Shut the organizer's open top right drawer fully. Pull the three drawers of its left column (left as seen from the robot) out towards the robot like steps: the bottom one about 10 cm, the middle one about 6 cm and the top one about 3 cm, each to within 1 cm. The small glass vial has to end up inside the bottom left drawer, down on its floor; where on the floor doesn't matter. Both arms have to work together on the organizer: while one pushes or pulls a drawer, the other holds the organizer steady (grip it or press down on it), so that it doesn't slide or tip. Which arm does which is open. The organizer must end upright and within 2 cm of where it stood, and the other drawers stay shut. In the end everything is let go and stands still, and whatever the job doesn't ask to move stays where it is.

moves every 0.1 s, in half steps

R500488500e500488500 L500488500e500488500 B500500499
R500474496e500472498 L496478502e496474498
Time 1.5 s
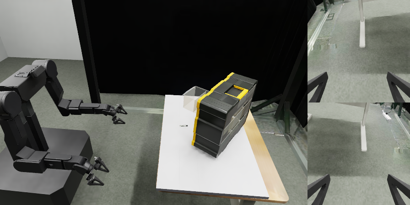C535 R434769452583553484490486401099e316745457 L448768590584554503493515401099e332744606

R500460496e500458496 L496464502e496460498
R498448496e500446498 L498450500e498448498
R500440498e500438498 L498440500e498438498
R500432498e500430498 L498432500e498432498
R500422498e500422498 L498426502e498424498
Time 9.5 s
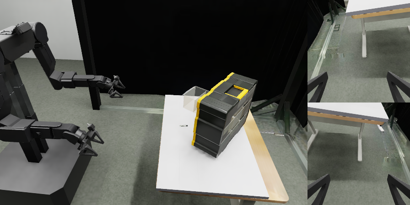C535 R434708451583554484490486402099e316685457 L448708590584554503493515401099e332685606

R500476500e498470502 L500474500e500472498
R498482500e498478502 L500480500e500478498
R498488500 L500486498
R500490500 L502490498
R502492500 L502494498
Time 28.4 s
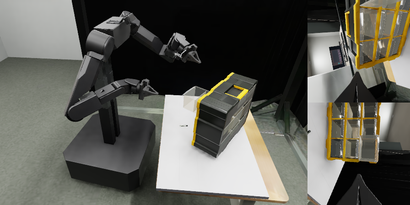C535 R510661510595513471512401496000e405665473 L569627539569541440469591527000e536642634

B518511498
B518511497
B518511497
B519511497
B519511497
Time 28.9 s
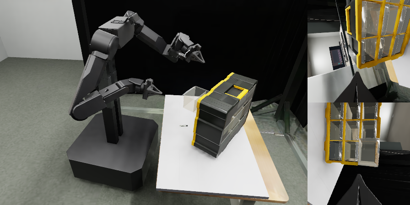C535 R515661511595513471512401496000e410665475 L575627539569541440470591527000e542642635

B518511497
B518511498
B518511498
B518511498
B518511498
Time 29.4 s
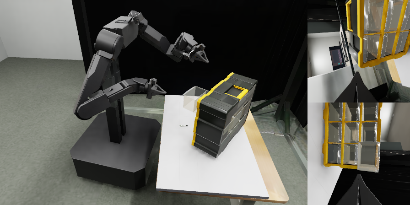C535 R521661512595513470512401496000e416665476 L581627540568541440470591527000e549642636

B518511497
B518511497
B514508498
B510506499
B505503500
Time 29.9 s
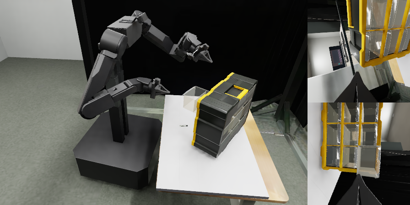C535 R526661513594513470512401496000e420665478 L586627541568541439470591527000e554642636

hold
hold
hold
L518502476
L535508453500498500500
L540514441
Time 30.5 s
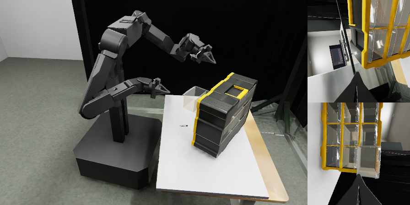C535 R526661513594513470512401496000e421665478 L590628538570540440470592527000e555642634

L533518433501500502500
L541522437
L538522442502498501500
L540524443
L542530441502498501500
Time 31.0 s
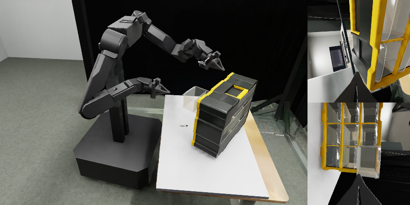C535 R526661513594513470512401496000e421665478 L601632523570539441470592526000e558638623

L533530456
L529532463
L530530467
L529532469
L517522479
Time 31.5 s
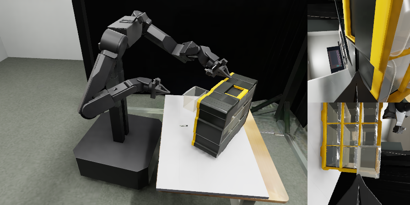C535 R526661513594513470512401496000e421665478 L608640516570541442469591526000e558635617

L505524488
L498526492
L493528491
L492530494
L493538496
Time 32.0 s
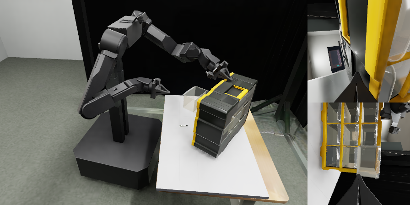C535 R526661513594513470512401496000e421665478 L610643515571539441470592526000e558636616

L491536496
L492534500
L492536500
L488542503
L486546508
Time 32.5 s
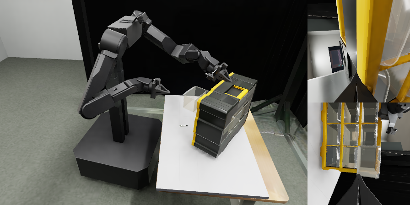C535 R526661513594513470512401496000e421665478 L610644514572537441472593523000e557637616

L483546507505500505500
L483546505505502505500
L485546504505502505500
L485548504508502506500
L485550504508502506500
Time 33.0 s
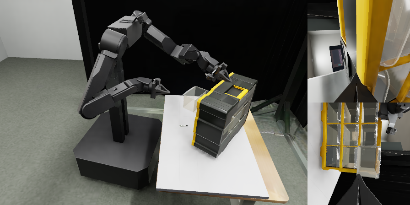C535 R526661513594513470512401496000e421665478 L609644514572536441472593522000e557638617

L485550504508502506500
L485552504508502506500
L485554504508502506500
L485556504508502506500
L485556504508502506500
L485556504508502508500
L485556504508502508500
